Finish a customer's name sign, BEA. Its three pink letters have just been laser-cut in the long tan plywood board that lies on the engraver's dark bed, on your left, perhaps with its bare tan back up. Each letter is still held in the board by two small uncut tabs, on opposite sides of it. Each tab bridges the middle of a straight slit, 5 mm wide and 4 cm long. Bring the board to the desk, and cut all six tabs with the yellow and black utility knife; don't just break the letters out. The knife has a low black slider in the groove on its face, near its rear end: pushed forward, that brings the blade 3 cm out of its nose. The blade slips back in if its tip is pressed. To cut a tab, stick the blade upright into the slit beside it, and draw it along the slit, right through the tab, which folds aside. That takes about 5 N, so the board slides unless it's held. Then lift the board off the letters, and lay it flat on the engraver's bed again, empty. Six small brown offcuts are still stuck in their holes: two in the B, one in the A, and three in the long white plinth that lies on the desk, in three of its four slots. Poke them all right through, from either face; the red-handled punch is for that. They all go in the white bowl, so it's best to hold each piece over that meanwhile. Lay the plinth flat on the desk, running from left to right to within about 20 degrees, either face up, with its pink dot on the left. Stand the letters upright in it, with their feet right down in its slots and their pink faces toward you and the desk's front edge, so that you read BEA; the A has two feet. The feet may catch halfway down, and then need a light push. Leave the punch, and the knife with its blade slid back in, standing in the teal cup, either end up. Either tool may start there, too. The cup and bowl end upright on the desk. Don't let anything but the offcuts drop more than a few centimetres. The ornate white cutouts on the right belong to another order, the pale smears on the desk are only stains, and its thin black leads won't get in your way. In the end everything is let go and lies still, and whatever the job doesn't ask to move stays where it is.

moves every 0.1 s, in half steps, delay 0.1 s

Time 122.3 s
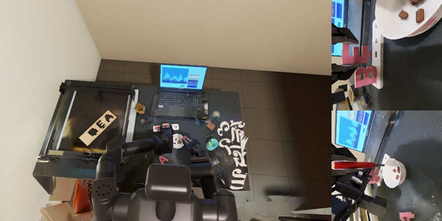C565 R536794335459562567417506444016e572773223 L506824366493571570400500491043e437750298

L500510502
hold
hold
hold
L502500498
L502502496
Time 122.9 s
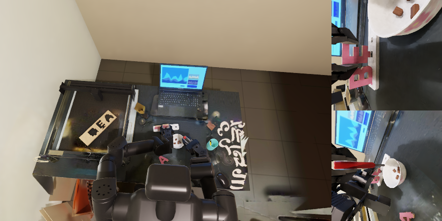C565 R536794335459562567417506444016e572773223 L506826366493571570400500490043e438751297

L500504496
L500504498
hold
L500502500
L500504502
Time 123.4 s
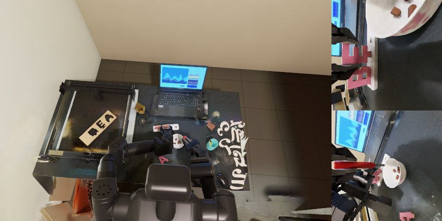C565 R536794335459562567417506444016e572773223 L506827366493571570400500490043e439751297

L500504502
L500504502
L498504502
L498506502
L500508500
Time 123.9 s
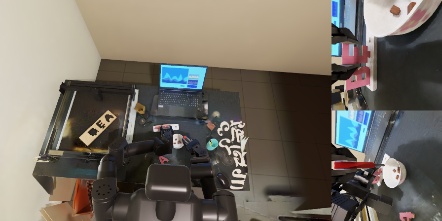C565 R536794335459562567417506444016e572773223 L506828366493571570400500490043e439751296

L500508498
L500510498
L500508498
L500508498
L500508498
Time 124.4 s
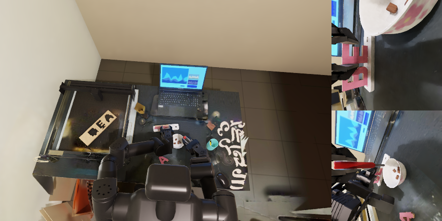C565 R536794335459562567417506444016e572773223 L506829367493570571400500490043e440752296

L500508498
L498508496
L498508494
L498508494
L498508494
L498508494
L498508494
L498508494
L498508494498500498514
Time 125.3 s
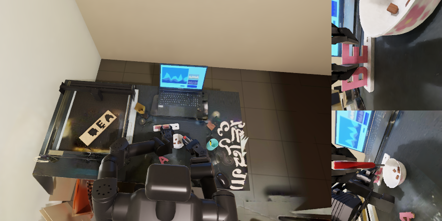C565 R536794335459562567417506444016e572773223 L507829367493570571400500490043e440752296

L498508494498500498508
L498498492498500500506
L498482494
L501462488
L501448484502500502500
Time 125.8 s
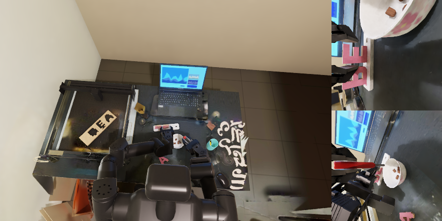C565 R536794335459562567417506444016e572773223 L507828365494571570400501490051e439752296

L501450472490496497500
L498460460478492491500
L496476452461486486500
L493494444447482481500
L491498444443480479500
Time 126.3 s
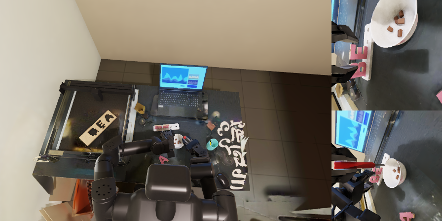C565 R536794335459562567417506444016e572773223 L507820351495588546402506480051e432749297

L489504442443480479500
L489506442443480477500
L485508443443478477500
L481510445445478475500e481518475
L483512443445480475500e483522471
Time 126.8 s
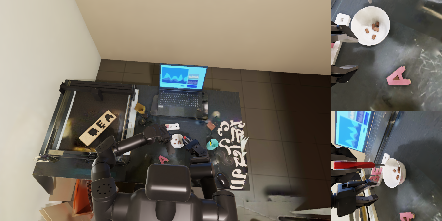C565 R536794335459562567417506444016e572773223 L506822335514599495410510458051e427751294

L481516439443480473500
L483516439443478473500
L479518439445478473500
L479518437446478471500
L477524441449478473500
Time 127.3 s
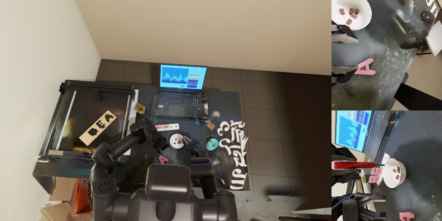C565 R536794335459562567417506444016e572773223 L503824318544576452422506438051e425756288

L479530443451480474500
L490532460469488484500
L495532480486494493500
L502512494494498496500
hold
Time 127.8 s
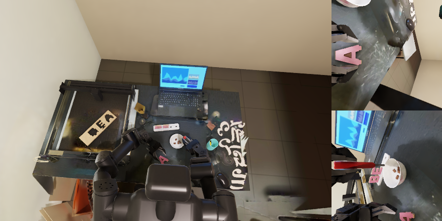C565 R536794335459562567417506444016e572773223 L500831309558556441429499430051e428760283

hold
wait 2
L502508498500500498505
L506518492500500498505
L506528492
L504532492
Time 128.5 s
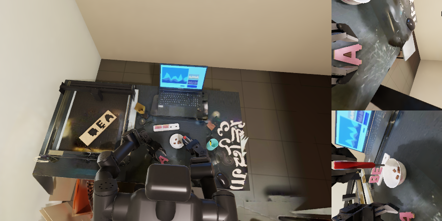C565 R536794335459562567417506444016e572773223 L501833308558556441429500430054e431761284

L502524498
L502514502
L502506502
hold
hold
